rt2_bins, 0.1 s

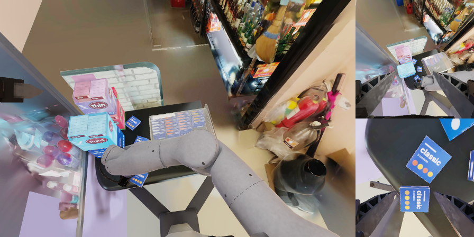R 298 192 28, 0 0 -100, 85 -52 0, 78. L 353 286 605, 53 -18 -83, -28 -96 2, 83. Camera 115 6 868, 48 -6 -88, -12 -99 0

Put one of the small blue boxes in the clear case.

0 128 128 126 128 128 129 29 128 128 128 128 128 128 0
